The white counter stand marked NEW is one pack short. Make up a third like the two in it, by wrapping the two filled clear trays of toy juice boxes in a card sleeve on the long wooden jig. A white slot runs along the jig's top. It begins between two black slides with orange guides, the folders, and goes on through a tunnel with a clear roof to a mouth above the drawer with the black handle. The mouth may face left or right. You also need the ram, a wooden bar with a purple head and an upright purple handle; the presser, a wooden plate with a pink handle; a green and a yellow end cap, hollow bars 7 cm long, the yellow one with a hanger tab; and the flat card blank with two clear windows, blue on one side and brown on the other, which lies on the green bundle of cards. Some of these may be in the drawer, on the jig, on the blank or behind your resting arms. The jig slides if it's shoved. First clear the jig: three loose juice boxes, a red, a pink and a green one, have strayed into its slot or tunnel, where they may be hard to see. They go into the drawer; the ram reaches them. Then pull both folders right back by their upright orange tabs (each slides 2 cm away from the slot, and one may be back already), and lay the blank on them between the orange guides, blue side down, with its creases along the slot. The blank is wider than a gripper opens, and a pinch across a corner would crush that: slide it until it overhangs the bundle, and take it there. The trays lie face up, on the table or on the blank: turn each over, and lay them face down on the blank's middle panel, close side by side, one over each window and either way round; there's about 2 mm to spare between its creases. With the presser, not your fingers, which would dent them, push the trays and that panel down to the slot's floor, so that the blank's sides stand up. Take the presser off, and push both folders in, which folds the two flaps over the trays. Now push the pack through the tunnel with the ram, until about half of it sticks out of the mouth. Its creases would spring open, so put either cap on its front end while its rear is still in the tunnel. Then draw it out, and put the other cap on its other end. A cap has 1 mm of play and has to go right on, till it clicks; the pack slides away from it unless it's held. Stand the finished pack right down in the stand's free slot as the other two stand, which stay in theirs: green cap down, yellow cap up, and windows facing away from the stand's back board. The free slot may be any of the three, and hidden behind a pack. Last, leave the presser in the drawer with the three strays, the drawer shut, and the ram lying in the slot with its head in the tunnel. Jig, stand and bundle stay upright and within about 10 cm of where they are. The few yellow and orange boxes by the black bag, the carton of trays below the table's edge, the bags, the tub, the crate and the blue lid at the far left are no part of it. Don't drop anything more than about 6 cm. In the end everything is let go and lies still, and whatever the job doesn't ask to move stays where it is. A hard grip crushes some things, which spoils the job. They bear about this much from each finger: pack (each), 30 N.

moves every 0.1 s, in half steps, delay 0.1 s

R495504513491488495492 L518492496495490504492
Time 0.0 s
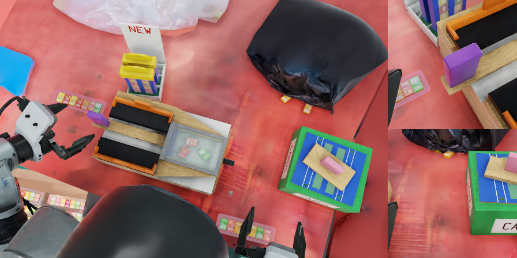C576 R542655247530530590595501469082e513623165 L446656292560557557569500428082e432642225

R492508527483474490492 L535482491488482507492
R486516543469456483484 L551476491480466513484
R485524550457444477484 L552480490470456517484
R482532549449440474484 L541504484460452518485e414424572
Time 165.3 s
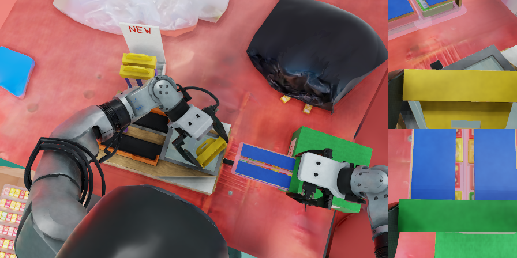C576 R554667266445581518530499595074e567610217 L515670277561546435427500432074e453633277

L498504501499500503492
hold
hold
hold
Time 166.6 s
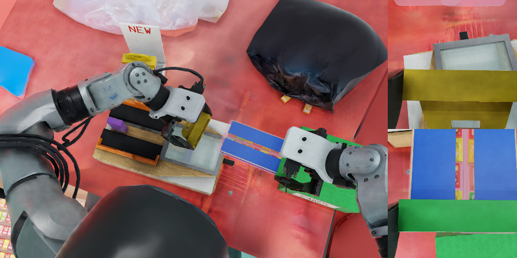C576 R544649272453586521540500592074e568599217 L508657287567566465456497410074e438620279

L543480483
L518486492
L504490498
L506486498
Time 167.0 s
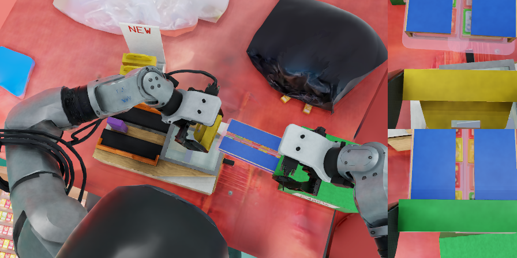C576 R544648272453586521542501591074e568598218 L514654285567567468460497408074e441620281

L504486500
L504488500
L505488502
L505490502
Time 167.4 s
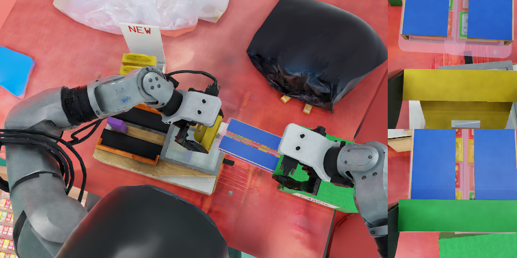C576 R544648272453586521542501591074e568598218 L514654284568566468460497408074e441620281

L503494501
hold
hold
hold
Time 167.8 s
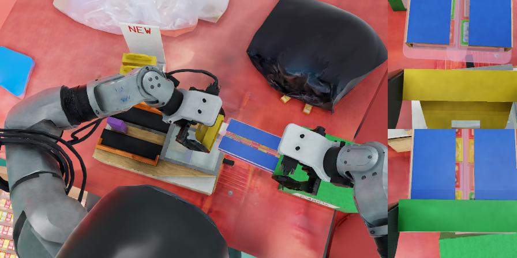C576 R544648272453586521542501591074e568598218 L515653285568566468460498409074e442620281

hold
L504500500500502500490
L509498500497504499490
L514500503
L513504501497504499490
L507504501
L502504499
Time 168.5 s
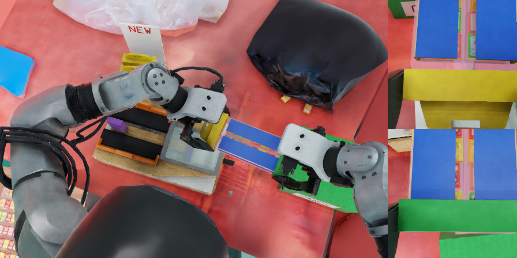C576 R544648272453586520542501591074e568598218 L517652285569564466458497409074e443620282

L505504496
L510502493
L514502492
L514502492
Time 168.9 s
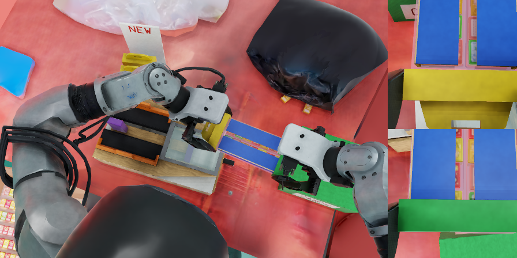C576 R544648272453586520542501591074e568598218 L518652284569563466458497409074e444620282

L513500490501500506490
L511496491501500508490
L510496489501500508490
L510498489501500508490
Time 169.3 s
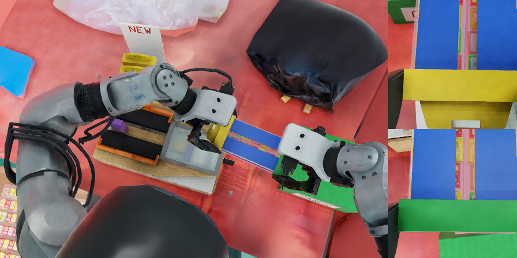C576 R544648272453586521542501591074e568598218 L520651284568566467458497409074e447620283

L513498485
L513498485
L513496485
R496498500 L513496485499498498490
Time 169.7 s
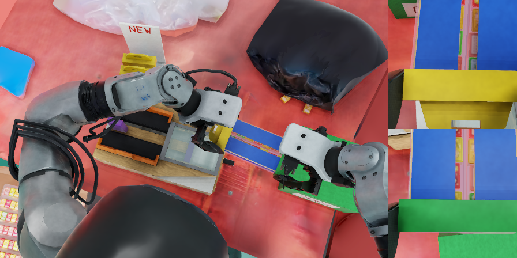C576 R544648272454586521543501590074e568598218 L521651284566569469460497408074e449619284

R496498500 L515496485497492499490
R496498500 L513494485497494499490
R496500500 L510494487
R496500502 L508494488500514496490
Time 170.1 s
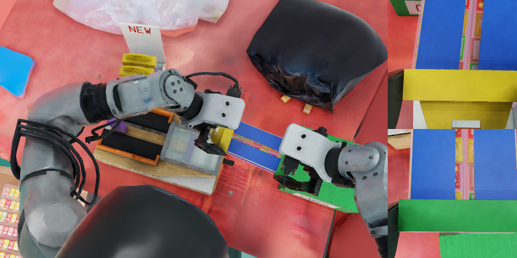C576 R544648272454586520543501590074e568598218 L522651283566570472465495406074e450620284

R496500502 L510492487501528493490
R496500502 L510494489502526495490
L509496490500514496490
L506498493501500497490
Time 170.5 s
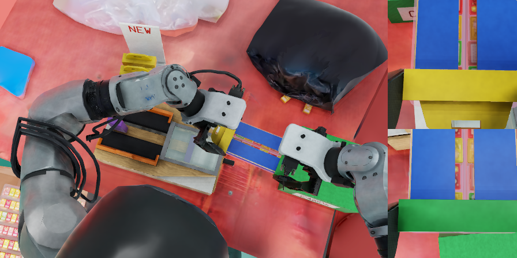C576 R544648272454586521542501591074e568598218 L522651283564569466457496410074e450619284

L502498495499494498490
L503496492
L505494491
L507496495
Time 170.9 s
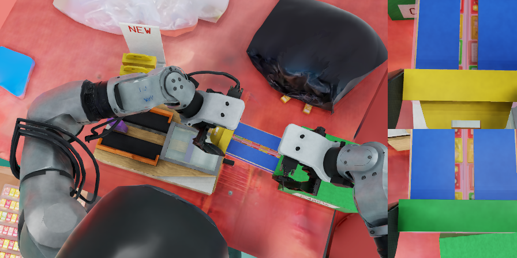C576 R544648272453586520542501591074e568598218 L522651282565569468459496409074e450619284

L507496495
L507496495
L507496495
L507496495
L507498495
L505498496
L505498496
L505498496
L505498496
L505498496
L505498496
L505496496
L505496496
L505498496
L503498497
L502498499
L498500501500502496490
L494502502499504494490
L494500502500504496490
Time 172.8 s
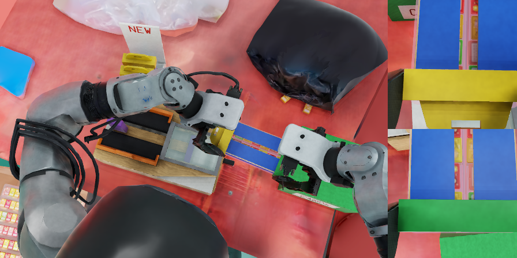C576 R544649272453586520542501591074e568598218 L522651282566568468459496409074e449620284

L493500505
L492502506499502498490
L493502505
L493502505
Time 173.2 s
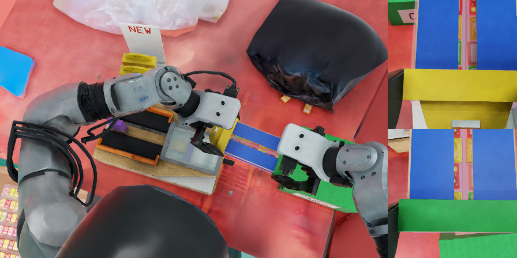C576 R543648272453586521542501591074e568598218 L521651282568565466458496409074e448620284

R504500498 L495504504
R504500498 L495504504
R504500498 L495504504
L495504504
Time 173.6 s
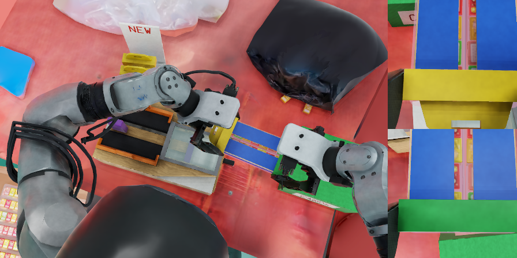C576 R543648272453586521541501591074e568598218 L521651283568565466457496410074e448620283

R504500498 L495504504
R504500498 L495504504
L497502503
L497502503
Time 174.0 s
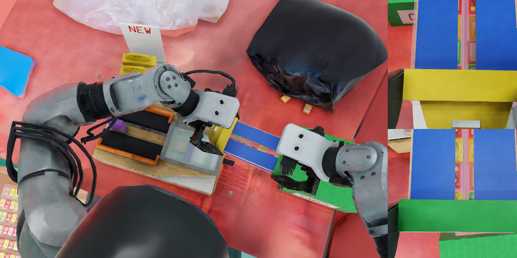C576 R543648272453586521541501591074e568598218 L521651283567565465457496410074e448620283

L497502503
L497502503
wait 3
L498502501501500502514
L498502501501500502508
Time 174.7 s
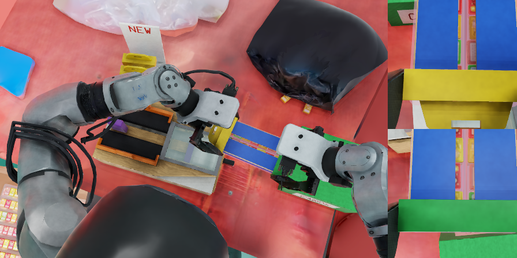C576 R543648272453586521541501591074e568598218 L521651283567566466457496410074e448620283

L500500500500500500506
R494500502 L508496492
R494500502 L508496492
R496500502 L504498494
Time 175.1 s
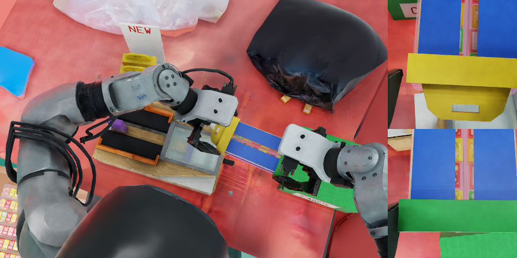C576 R544648272454586521542501591074e568598217 L520651284567567467458496409080e447620283

R487502501506498513490 L498484494493500488500
R480502500509498526490 L491470493486498478500
R463502505514498548490 L477450497473496457500
R452496510520500561490 L470434500466494441500
